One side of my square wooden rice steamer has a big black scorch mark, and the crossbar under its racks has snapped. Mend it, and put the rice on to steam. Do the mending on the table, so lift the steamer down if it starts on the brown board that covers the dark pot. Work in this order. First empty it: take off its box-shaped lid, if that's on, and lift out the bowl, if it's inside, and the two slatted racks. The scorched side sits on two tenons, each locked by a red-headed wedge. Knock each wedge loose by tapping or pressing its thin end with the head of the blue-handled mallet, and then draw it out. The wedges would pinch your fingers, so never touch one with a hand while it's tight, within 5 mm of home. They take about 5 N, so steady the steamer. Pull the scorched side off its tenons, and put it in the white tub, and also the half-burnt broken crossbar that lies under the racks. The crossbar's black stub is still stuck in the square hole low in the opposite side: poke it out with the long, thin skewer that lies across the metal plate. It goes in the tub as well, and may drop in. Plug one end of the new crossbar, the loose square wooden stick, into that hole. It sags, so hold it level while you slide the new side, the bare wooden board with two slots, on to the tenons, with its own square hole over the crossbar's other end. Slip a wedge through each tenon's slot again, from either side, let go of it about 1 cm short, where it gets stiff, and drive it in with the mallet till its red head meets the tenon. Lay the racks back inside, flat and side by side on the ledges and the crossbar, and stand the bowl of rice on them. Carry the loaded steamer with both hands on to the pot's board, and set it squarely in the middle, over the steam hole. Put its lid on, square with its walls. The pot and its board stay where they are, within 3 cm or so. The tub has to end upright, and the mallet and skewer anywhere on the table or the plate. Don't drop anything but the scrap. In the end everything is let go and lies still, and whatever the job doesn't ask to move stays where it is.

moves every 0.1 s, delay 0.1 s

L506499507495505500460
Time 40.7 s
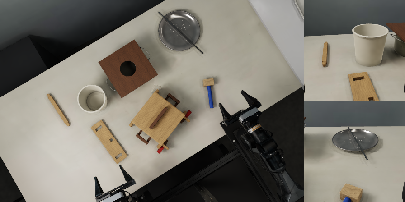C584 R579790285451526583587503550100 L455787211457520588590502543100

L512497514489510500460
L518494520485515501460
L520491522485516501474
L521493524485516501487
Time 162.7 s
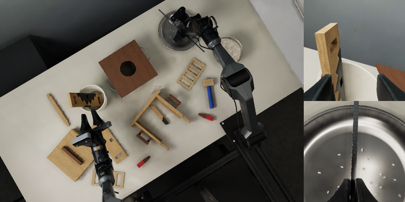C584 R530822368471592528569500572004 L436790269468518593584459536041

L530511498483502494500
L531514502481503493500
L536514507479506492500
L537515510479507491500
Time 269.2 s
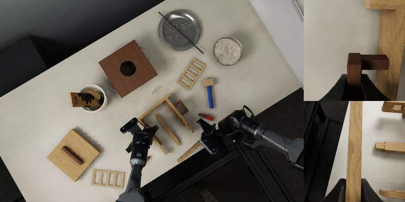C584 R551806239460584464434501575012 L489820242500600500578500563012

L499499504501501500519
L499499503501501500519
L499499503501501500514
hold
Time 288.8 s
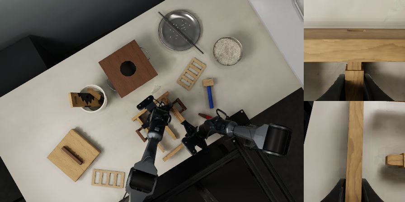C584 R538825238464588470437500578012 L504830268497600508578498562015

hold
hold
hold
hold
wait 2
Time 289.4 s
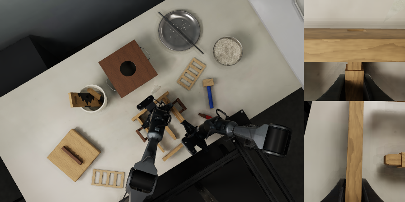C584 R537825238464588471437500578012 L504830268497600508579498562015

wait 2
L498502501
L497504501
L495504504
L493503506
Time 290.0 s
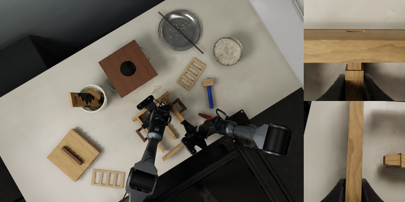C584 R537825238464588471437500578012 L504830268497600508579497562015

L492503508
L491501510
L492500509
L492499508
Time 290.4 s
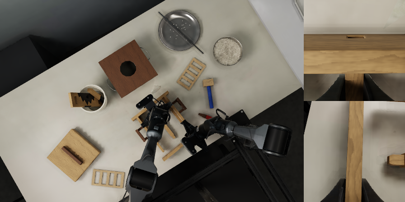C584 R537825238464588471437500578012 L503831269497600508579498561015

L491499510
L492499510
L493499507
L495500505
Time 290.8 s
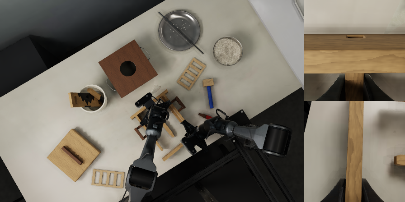C584 R537825238464588471437500578012 L502831271497600508579498561015

L495500504
L495500504
L495500504
L496500504
L496500504
L496500503
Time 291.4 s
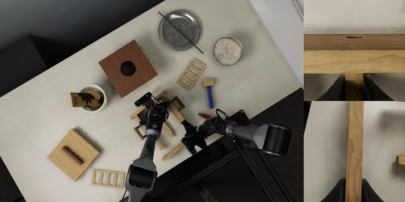C584 R537825238464588471437500578012 L502831271497600508579498561015

L497500503
L497500503
L497500503
L497500502
L497500502
L498500502
L499500502
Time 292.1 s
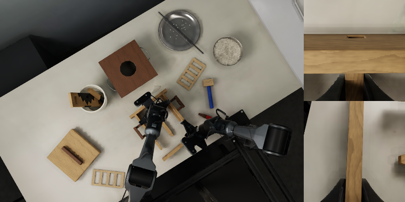C584 R537825238464588471437500578012 L501831272497600508579498561015

L499500501
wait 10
L502498498
L504497496
L504497495
L504497496
L504497496
L503497496
L503497496
L503497496
L503497496
L503497496
L503498496
L502499497
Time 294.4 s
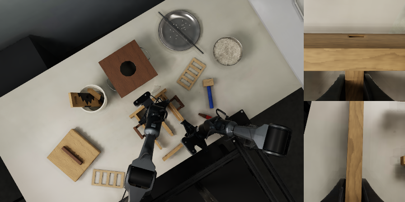C584 R537825238464588471437500578012 L501830272497600508578497562015

L502500498
L502501498
L502500498
L502500498
L502500498
L502501498
L502501498
L502501499
hold
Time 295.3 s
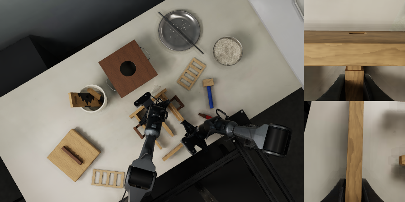C584 R537825238464588471437500578012 L501830271497600508578497562015

hold
L500502500500501500490
L499503501
L497503503
L495503505
L494502507
L494502509
L494502509
L493502508
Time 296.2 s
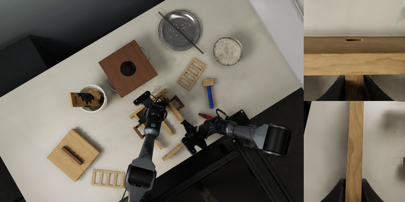C584 R537825238464588471437500578012 L501830273497600509579497561015

L493502508
L493502508
L495502505
L497502503
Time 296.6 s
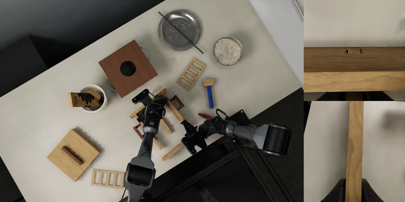C584 R537825238464588471437500578012 L499830275497600509579497561015

L498502502
L498502502
L498502502
L498502502
L498502502
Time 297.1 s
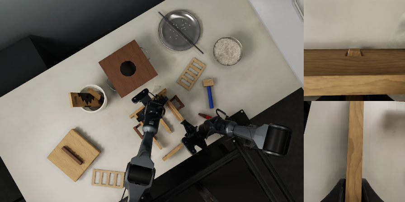C584 R537825238464588471437500578012 L499830276497600509579497561015

L499502501
L499502501
L499502501
L499502501
L499502500
L498502500
L498502499
L499502499
L499502499
R496498504 L499502499
R493496507500501500490 L499502499
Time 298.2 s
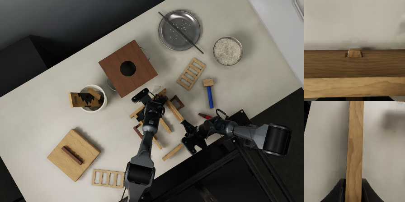C584 R537825239463588471437500578012 L499830276497600508579497561015

R494497506 L498502499
R496500505 L499502499
R498502504 L499502499
R497503505 L499502499
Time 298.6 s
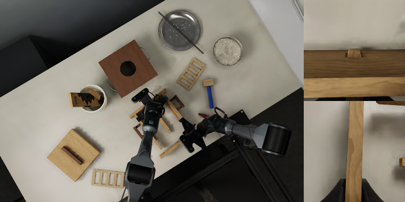C584 R534824241462588473438498578012 L499830276497600508579497561015

R497503505 L499502500
R497503505 L499502499
R497502504 L499501499
R498502503 L499501500
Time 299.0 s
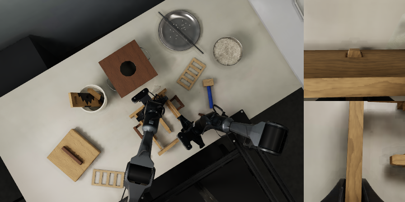C584 R533824244462588473439498579012 L499830276497600508579497561015

L499502500
R501502499 L499502499
R502501498 L499501499
R502501498 L499502500
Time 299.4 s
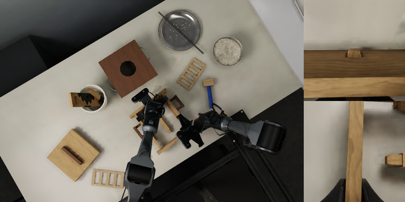C584 R532824245462588473439499579012 L499830276497600508579497561015

R502501498 L499502499
R502501498 L499501499
R502501497
R502501497 L499502500
R501501498 L499501499
R501501498 L499501499
R501501498 L499502499
R502501498 L499502499
R502501498
R501502498 L499502499
R501502498 L499501499
R501502498499499500514 L499501499
R501501498
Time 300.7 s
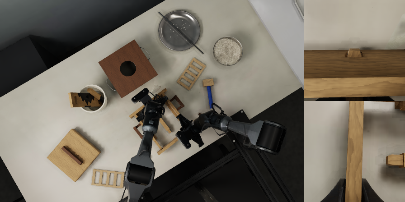C584 R532825245463589472438499579013 L499830276497600508579497561015

R501501498499500500496
R502502498499500499489
R502502498499500499495
R502501498
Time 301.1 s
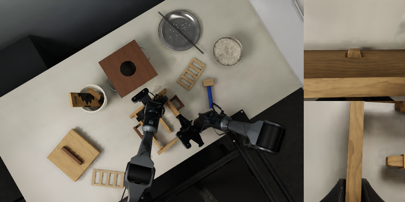C584 R532824245463588472438498578013 L499830276497600508579497561015

R502501498
R502502498
R500502501502500501500
R497502504504501504500
R496502506504501503500
R496502506503500502500
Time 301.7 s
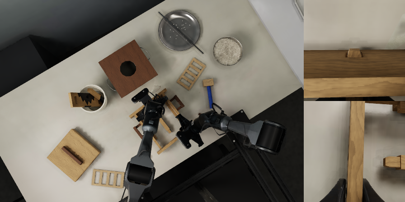C584 R531824245461588473438496578013 L499830276497600508579497561015

R498502505
R496501507
R495501509
R495501509
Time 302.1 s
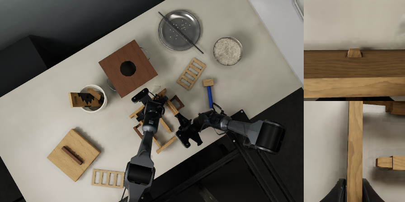C584 R529824247459588475438494578013 L499830276497600508579497561015

R498502505
R500502502
R502503501
R502503500
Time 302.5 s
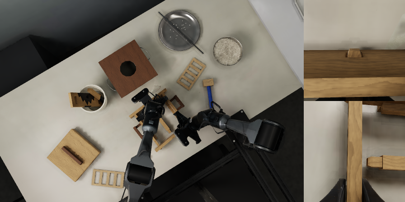C584 R528824249459588476438493578013 L499830276497600508579497561015

R502503500
R502503500
R502503500
R502503500
R502503500
R502503500
R502502500
R502502500
R501502500
R500502502
R498501504
R497499505
R496499505
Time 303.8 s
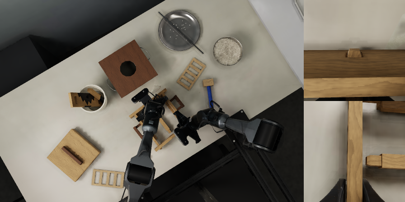C584 R528824249459588475438494579013 L499830276497600508579497561015

R494499507
R493499509
R495499508
R495499507
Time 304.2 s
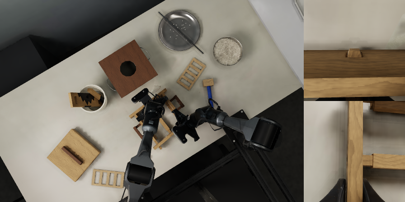C584 R526824252460588475438493578013 L499830276497600509579497561015

R495499506
R494499507
R495499507
R495498506501502501494
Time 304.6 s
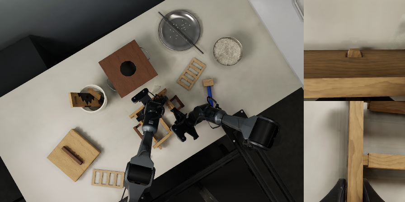C584 R526824252461588473436495577013 L499830276497600508579497561015

R496498505501502501494
R495498506502503501495
R495498506502503501495
R495498506502503501500
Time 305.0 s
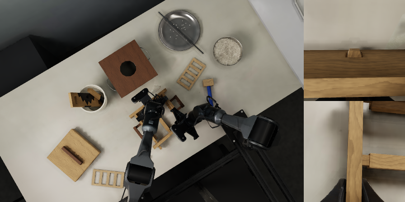C584 R526824252461588473436496577012 L499830276497600508579497561015

R494498507502503501490
R494499508502503501490
R495499506502503501490
R496499504502503502490
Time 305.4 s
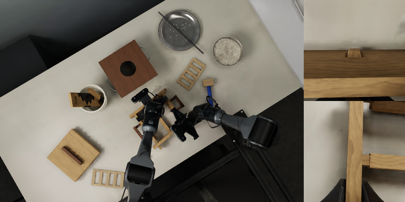C584 R526824252462588472436496576012 L499830276498600508579497561015

R496499505502503502490
R496499505502503501490
R496499505502503501490
R496499505502503502490
R496499505502503502490
R496499505502503501490
R496499505502503501490
R496499505502503502490
R496499505502503502490
R496499505502503501490
R496499505502503501490
R496499505502503501490
R496499505502503502490
R496499505502503502490 L500500500499500500519
R496499505502503501490 L500500500499500500519
R496499504502503501490 L500499501500500500513
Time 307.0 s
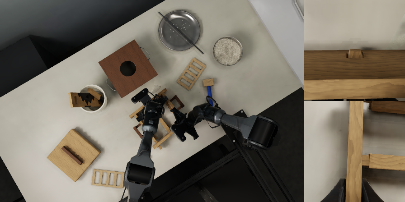C584 R526824252461588473436496577012 L498831275497600507579498561026

R497499503501503501490 L502493504
R497499503 L502493504
R497499504 L502493504
R497499503 L498478503503501501500
R497499503 L495467501503501501500
R497499503 L495464501504500501500
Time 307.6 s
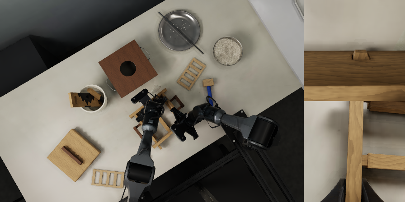C584 R526824252461588473436496577012 L497831274496600506579500561033

R496499505 L494461502505500501500
R495499506 L493463502505500502500
R495499506 L491466501505500502500
R495499506 L492469502505500502500
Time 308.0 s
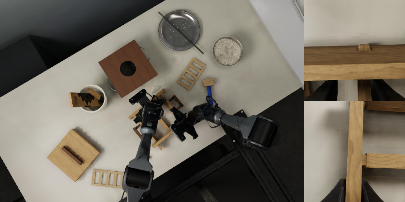C584 R525824253461588474437495577012 L495824273494600506579501561033

R496499506 L495472503505500501500
R497499505 L498475503505500500500
R497499504 L500478504505500500500
R496499506 L501481505505500499500
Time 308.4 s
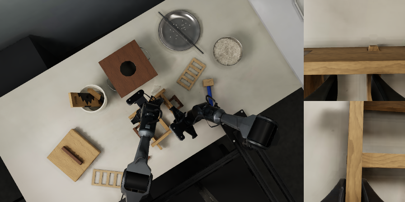C584 R524824254460588474437495578012 L492820272492599507579502561033

R494499509 L502483505504501499500
R494499509 L503484505504501499500
R495499508 L503484505504501499500
R496499507 L503484505504501499500
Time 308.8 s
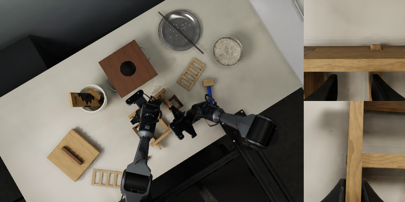C584 R524824254461588473437496578012 L492820272491599508579502561033

R498499505 L503484505504501499500
R499499503 L504484505504501499500
R499499503 L504484506505500499500
R499499503 L503484506505500499500
R499499503 L504484506505501499500
R499499503 L504484506505501499500
R499499503 L504484506505501499500
R499499503 L504484506505501499500
R499499503 L504484507505501499500
R499499503 L504484507505501498500
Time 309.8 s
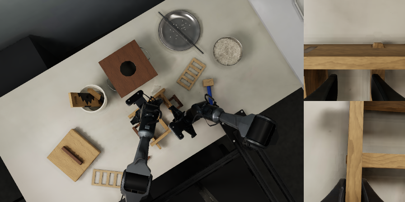C584 R524824254461588473437496578012 L492820272491599507579503561033

R499499502 L503486506504501499500
L503488506503501499500
L504489505503500499500
L504488506504500499500
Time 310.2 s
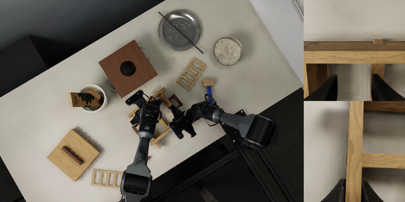C584 R523824255460588475438494578012 L492819272491599508579502561033

L504488506504500499500
L503488506504501499500
L503489506504501499500
L503489506503501499500
L503489505503500499500
L503489505503500499500
L504489506503501499500
R501500499500500500523 L504489506504501499500
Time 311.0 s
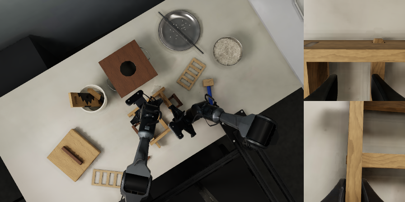C584 R523824255460588475438494578012 L492819272491599508579502561033

R501500499500500500523 L504489506504501499500
R501500498499499500516 L504489506503500499500
R503502496 L503489505503500499500
R503502495498498499500 L503489506503501499500
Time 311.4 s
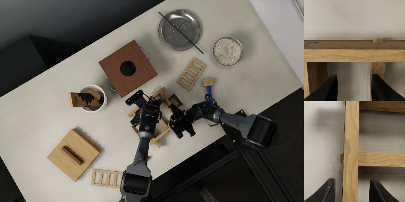C584 R522824257458588478439491579033 L492819272491599508579502561033

R503502494498498498500 L503489506504501499500
R503502494498498498500 L503489506504501499500
R503502494498498499500 L503477502506504498500
R503502494498498499500 L502466497508507498500
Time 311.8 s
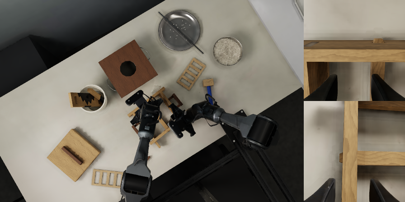C584 R523824257458588478440492579033 L492818272491599508579502561033

R510489497498498499500 L501468490507513498500
R517476500498499498500 L500476485505516498500
R520474499497499498500 L500485486503516499500
R527474498496505495500 L501489483502518499500
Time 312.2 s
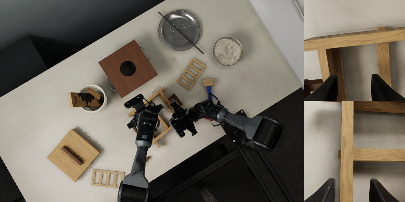C584 R524818259457588479441490580033 L490811267492599512586500550033

R530474498496511493500 L501489480503521498500
R534482498495517491500 L500489477503523498500
R537493497495520489500 L500489476503524498500
R537504497495521488500 L500490475503524498500
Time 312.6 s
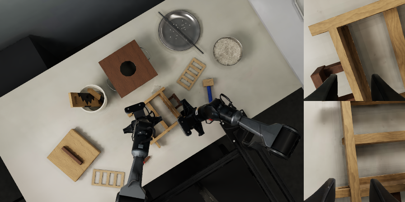C584 R532809260457589485453492588033 L488811257496599512596501529033

R537509498495521488500 L500490475503524498500
R537513500496521488500 L500492475503524498500
R536514501496521488500 L501493475504525498500
R535515501497521488500 L501496474504525499500
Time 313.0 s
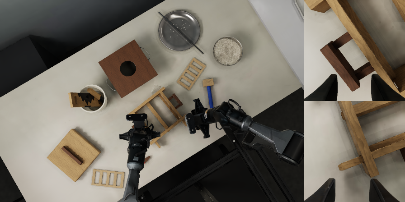C584 R542810261463593492477499597033 L486810246500599510600500502033

R535515501497521488500 L501497474504524499500
R534515502497521489500 L501500475503524499500
R534515502498521489500 L502501475503524498500
R534516502498521489500 L503503475504524498500
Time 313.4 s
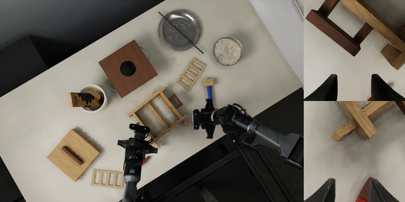C584 R552813263471596499503502600033 L485811235503600509597499475033

R534516502498521489500 L503505475504524498500
R534515502498521489500 L503506476504524498500
R534514502498522489500 L503506476504524498500
R525510500498514491500 L503505478504522499500
